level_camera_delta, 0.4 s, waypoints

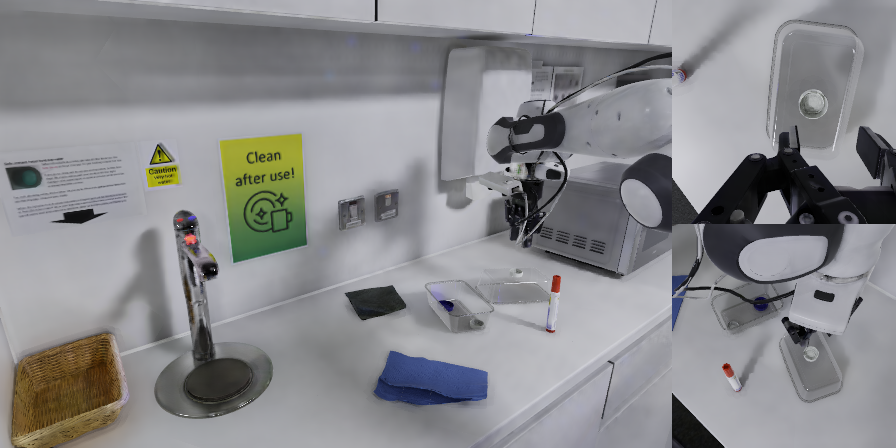R 465 382 994, 1 100 0, -18 0 98, 50. Camera 533, -1 31 95, 100 2 0

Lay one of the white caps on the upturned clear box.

R498498499500500501501
